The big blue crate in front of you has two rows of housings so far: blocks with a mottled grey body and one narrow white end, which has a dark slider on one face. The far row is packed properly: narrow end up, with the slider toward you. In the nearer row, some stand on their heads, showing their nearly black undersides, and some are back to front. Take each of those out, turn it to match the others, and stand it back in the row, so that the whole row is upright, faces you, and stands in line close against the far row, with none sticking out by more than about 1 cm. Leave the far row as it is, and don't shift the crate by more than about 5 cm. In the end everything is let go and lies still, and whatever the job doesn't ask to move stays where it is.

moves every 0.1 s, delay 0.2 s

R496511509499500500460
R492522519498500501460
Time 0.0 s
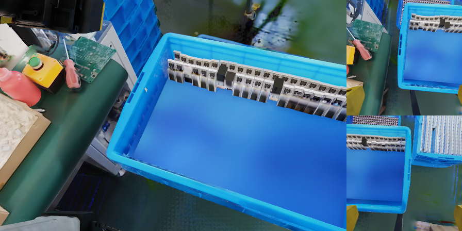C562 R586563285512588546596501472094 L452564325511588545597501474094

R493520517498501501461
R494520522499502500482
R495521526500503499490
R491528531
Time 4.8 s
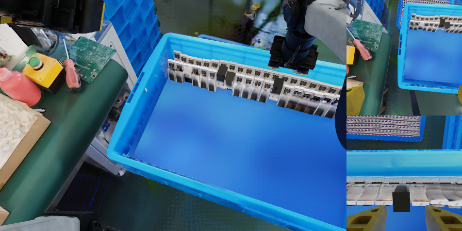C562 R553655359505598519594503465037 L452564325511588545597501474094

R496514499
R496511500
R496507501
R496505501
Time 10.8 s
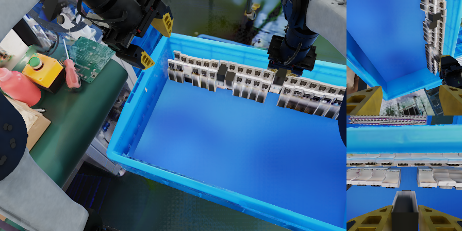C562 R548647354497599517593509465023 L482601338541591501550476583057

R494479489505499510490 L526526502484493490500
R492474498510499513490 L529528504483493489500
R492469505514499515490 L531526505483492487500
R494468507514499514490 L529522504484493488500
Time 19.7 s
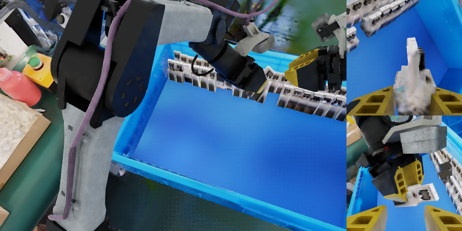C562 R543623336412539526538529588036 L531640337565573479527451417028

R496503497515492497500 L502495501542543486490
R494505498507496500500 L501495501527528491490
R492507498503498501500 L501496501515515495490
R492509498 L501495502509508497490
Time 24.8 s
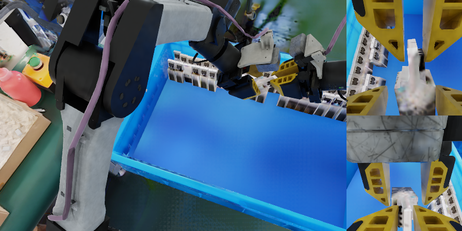C562 R536630337412539526528501596014 L531639339567572480473499404046

L483484505
R508493498500500499490 L474475507
R515486497499500498490 L466467510
R518484497 L470467509
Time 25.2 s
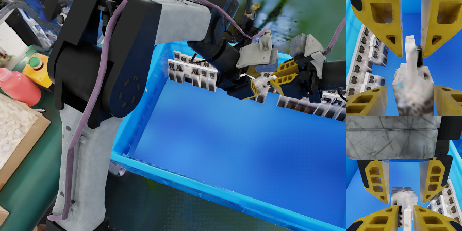C562 R536630336411539525528503596014 L527637340566572480474498403046

R517487505500501491490 L469471508
R514495509498502486490 L466477507501503499500
R510499510498502484490 L467482506500503499500
R510502513497502480490 L462482508
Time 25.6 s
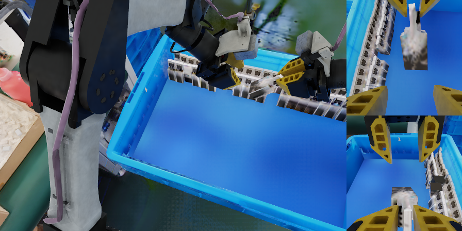C562 R540629336414544524529504596014 L518631342566572481475498403046

R509506514495502477490 L460481508501503499500
R507503512496502482490 L473483503501504499500
R509506513495503481490 L478485501501504499500
R511512512492504479490 L481486500501504499500
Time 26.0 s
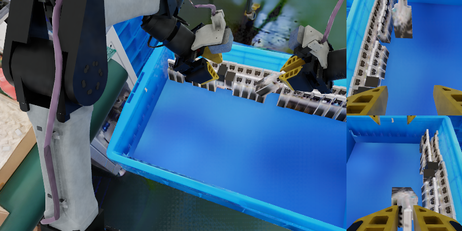C562 R541630340424560524529499596014 L505629346566572482476498403046

R513514515491505475490 L487487499501503499500
R512518516490505473490 L492488500
R513523513489506472490 L496490500
R515525512488507472490 L499490499
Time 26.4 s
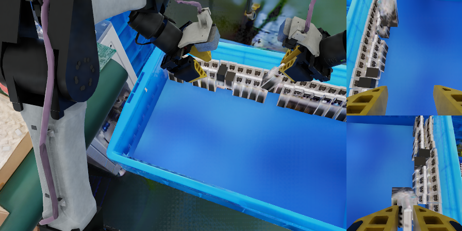C562 R543631345439576523531497595014 L501628346566572480474498404046

R516525511489506476490 L499490500
R515523511491506480490 L499490500
R514520508493505484490 L499490500
R512516505495504488490 L499492501
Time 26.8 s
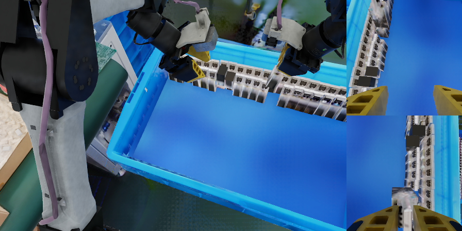C562 R545637351461590517533496594014 L501627346566572480473498404046

R509513504496503492490 L499495500
R507511506498503495490
R505511507499502497490
R504512507
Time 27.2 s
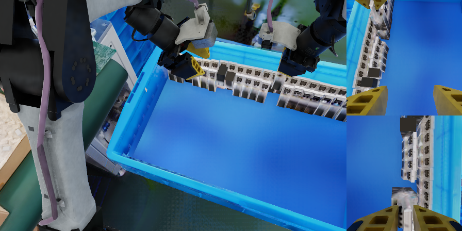C562 R546640351467593515534497594014 L501625346566572480472499404046

R503512508
R503509508
R503506506
R503504504
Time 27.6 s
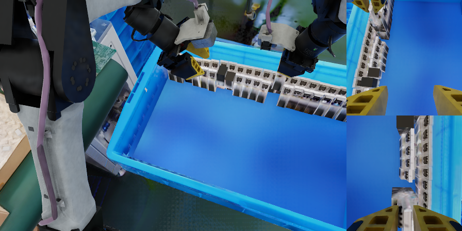C562 R547643353468594515535497594014 L501625346566572480472499404046

R503503503
R503503503
R502503503
R502503503
R502503502
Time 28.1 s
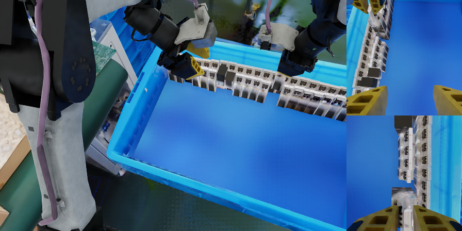C562 R547643353468594515535497594014 L501625346566572480472499404046

R501502501
hold
hold
hold
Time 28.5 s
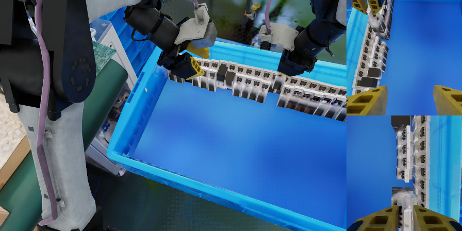C562 R547644354469594515536497593014 L501625346566572480472499404046

hold
R499502500
R499504501
R499506501
R499508501
R499510501
R499512501
R499516501
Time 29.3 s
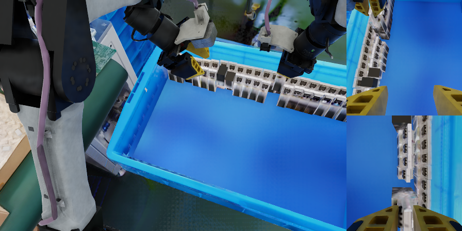C562 R547646354469594514536498593014 L501625346567572480472499404046

R499521500
R500531497
R500537496
R500531496
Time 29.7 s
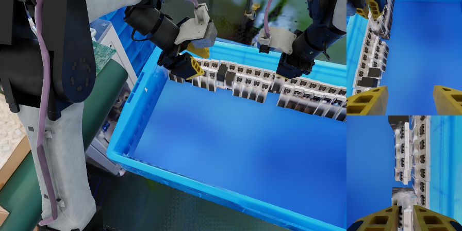C562 R547650355469594515536497593014 L501625346566572480472499404046

R501527498
R501523501
R501519501
R501520500
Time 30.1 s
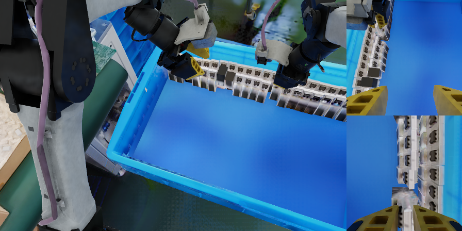C562 R547659354469594514536497593014 L501625346566572480472499404046

R501519499501500500490
R501517499
R501515499
R501514499
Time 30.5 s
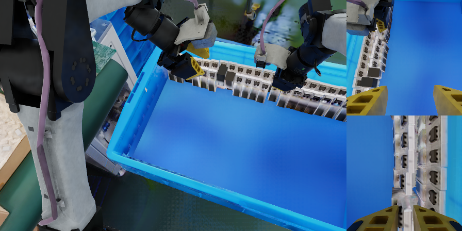C562 R547663355469594515536497593014 L501625346566572480472499404046

R501514499501500500490
R501514500
R501512500
R501511498
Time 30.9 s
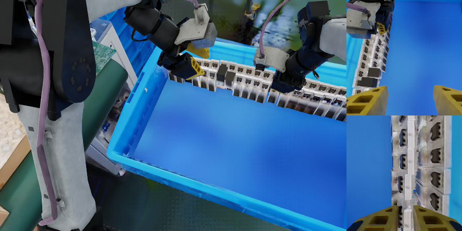C562 R547665355469594516536496593014 L501625346566572480472499404046

R500508498
R500505499
R500504498
R500504498
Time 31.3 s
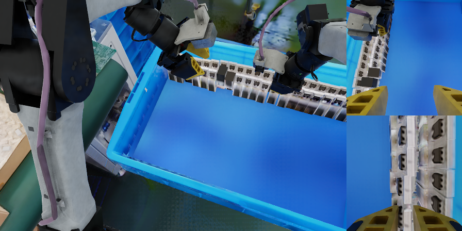C562 R547667355469594516536495593014 L501625346566572480472499404046

R501504498
R501504497
R501504497
R500503498
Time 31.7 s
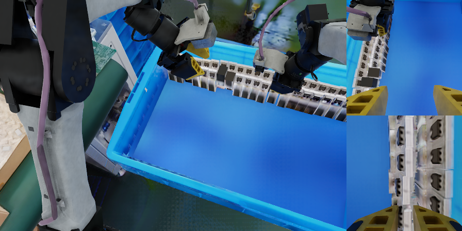C562 R547667355469594517536495593014 L501625346566572480472499404046

hold
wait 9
R500501499500500500518
R500501499500500500518
R500501499500500500515
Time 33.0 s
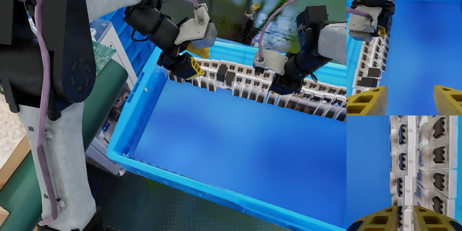C562 R547668355469594516536496593023 L501625346566572480472499404046

R501497502
R501496503
R501496503
R500490503
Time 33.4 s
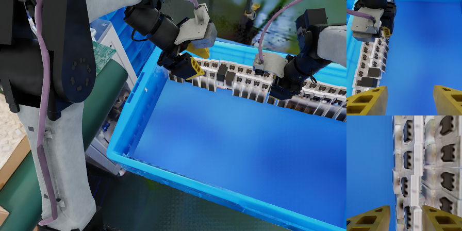C562 R547669354469594515536497593030 L501625346566572480472499404046

R501484503
R501477503
R501469503
R500454505
R500438507503500499500
R501428510505500499500
R501422511506500500500
R501423507505500500500
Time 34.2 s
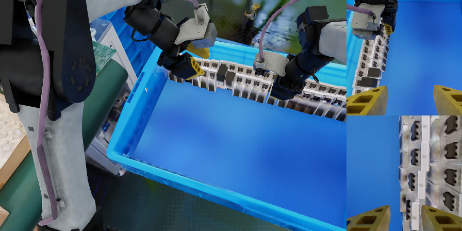C562 R547660353469594514536498593030 L501625346566572480472499404046

R501427502
R500443499
R503450486 L503505503502500502515
R505454474 L506511506503500505515
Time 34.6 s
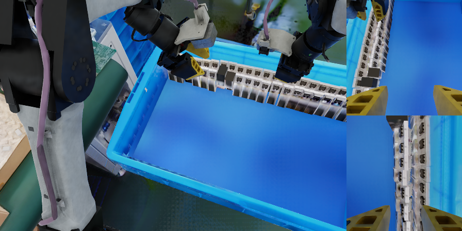C562 R547645355469594516536496593030 L501625346567572480472499404049

R507453464 L509515509505500508508
R507457477504500500500 L507515508504500508500
R510460479505499500500 L510522511506501512500
R510466474505499500500 L512528515508500515500
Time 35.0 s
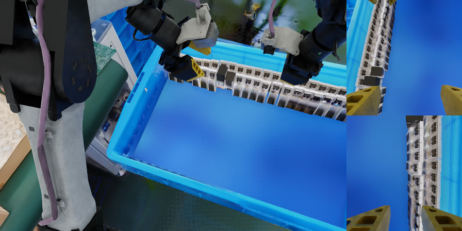C562 R549638345470594513537499593030 L502626347565574482473501404060

R509469467504498500500 L513532519509500517500
R509467469504498500500 L516538524511499520500
R508465476506498500500 L518541528513499522500
R505471486506498500500 L512534525512498518500
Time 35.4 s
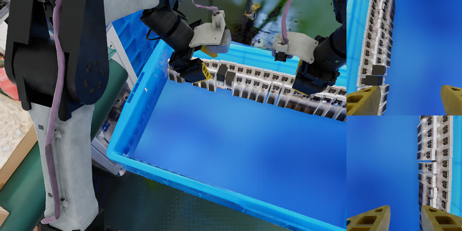C562 R552633334470595512537500593030 L506632350555582486471503404060

R503478493505498500500 L512535525513498519500
R500483499504498501500 L512536528514498521500
R500486499504498501500 L510530527512498518500
R500486499504498501500 L512532524512498519500
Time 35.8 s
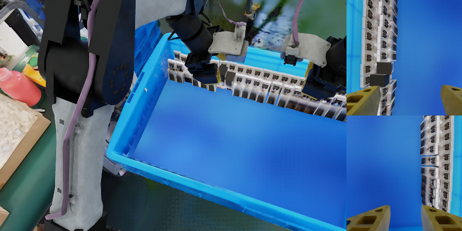C562 R553629331470594514537498593030 L511641354540591493469507405060

R500486499504499501500 L509531521512498519500
R499486500503499501500 L509530522512498518500
R499488500503499501500 L505530517511498517500
R498494500 L500528513510498515500
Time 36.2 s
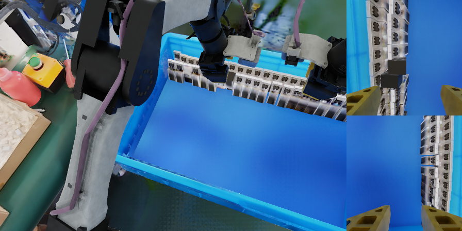C562 R553627331470594516536496593030 L516649360526597502467511406060

L498524512509498513500
L498521512508498511500
R500502499 L500519511508499510500
R500502499 L501515510507499508500
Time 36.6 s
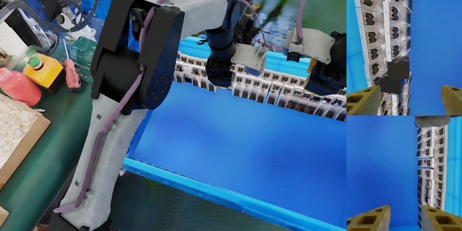C562 R553625331469594518535494593030 L516655361515599507466512407060

L501514509507499507500
L502514509507499507500
L501515508507499507500
L501517507506499507500
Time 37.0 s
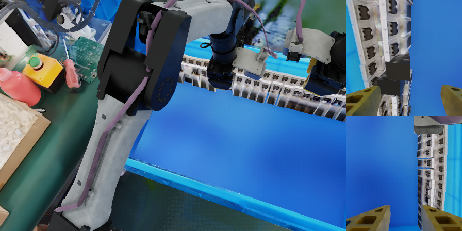C562 R553625331469594518535494593030 L515657362509599511465513407060

L501515506505499506500
L500512506504499505500
L500510506503499504500
L501508506503499503500
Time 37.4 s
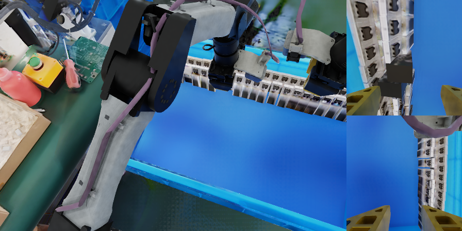C562 R553625331469594518535494593030 L515659362507599512465514407060

L501508506503500503500
L501508506503500503500
L501507504503500503500
L501505502
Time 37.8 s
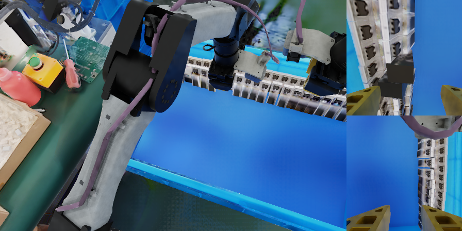C562 R553625331469594518535494593030 L515660363505599513465514407060

L502501502
L501499502
hold
hold
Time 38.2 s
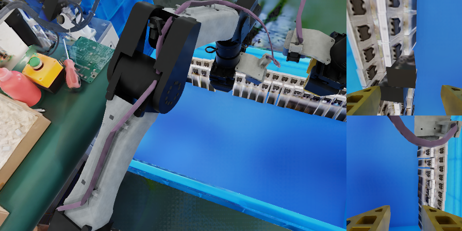C562 R553625331469594518535494593030 L516661363503599515464516408060

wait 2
L502501500500500498500
L504502501500500497500
L504503501
L503505499
L502506498
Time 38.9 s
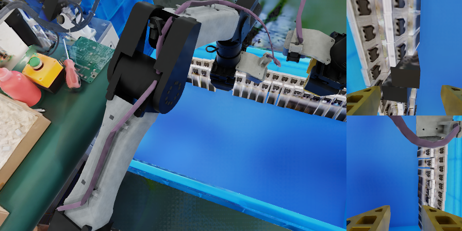C562 R553625331469594518535494593030 L516661364504598517465517408060

L501506497
L501508497
L502510497
L501511496
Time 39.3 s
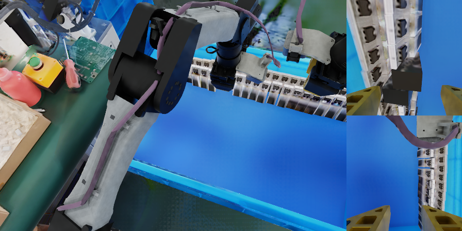C562 R553625331469594518535494593030 L516662365505598518465518408060

L501512496
L501512497
L501510497
L501507498
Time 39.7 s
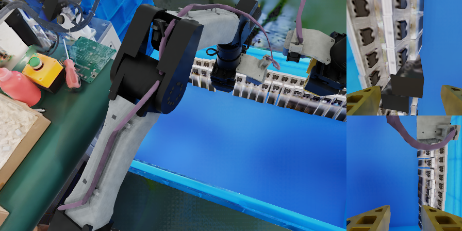C562 R553625331469594518535494593030 L516665364504598517465518408060

L502503498
L502501499
L502500499
L502500498
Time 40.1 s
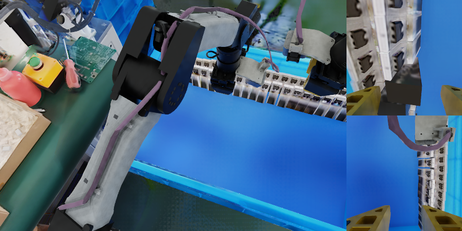C562 R553625331469594517535494593030 L516666364504598517465517408060

L502501498
L501500499
L501500499
hold
hold
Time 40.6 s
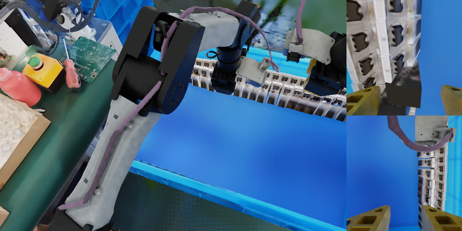C562 R553625331469594517535494593030 L517666364506599516465517408060

hold
L499500500500500500460
L499500500500500500460
L499500500500500500460
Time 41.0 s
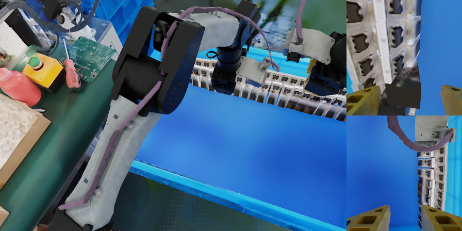C562 R553625331469594517535494593030 L517666364506599516465517408042

L500500499500500500476
L500501499500500500477
L500501499500500500477
L499501500
